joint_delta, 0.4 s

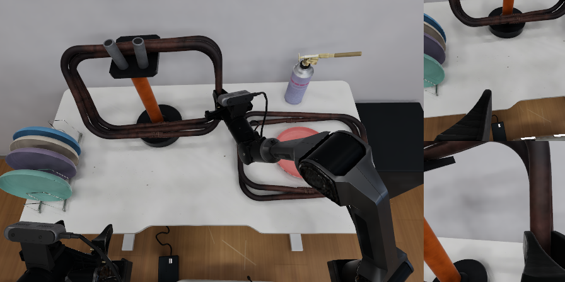R joints 39 128 -68 21 -55 1, 483 12 231, 91 39 -9, 36 -90 -23, 18. L joints -1 -1 -29 -3 74 3, 84 295 308, 75 -7 -66, -8 -100 1, 100. Camera 1 4 844, 47 4 -88, 0 -100 -5

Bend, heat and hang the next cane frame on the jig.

R498509498482477492482
